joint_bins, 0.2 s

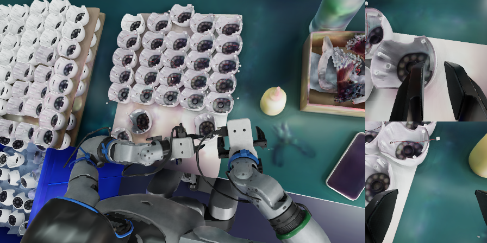R joints -11 -69 10 -46 105 43 -48, 245 -154 80, 66 18 -73, 26 -97 0, 81. L joints -46 40 -54 -43 -56 66 17, 205 -49 49, 35 -69 -64, -94 -27 -22, 20. Camera 168 -186 709, 12 29 -95, 17 -95 -27

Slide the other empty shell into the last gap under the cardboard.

128 128 128 128 128 128 128 254 127 125 121 136 135 122 125 64
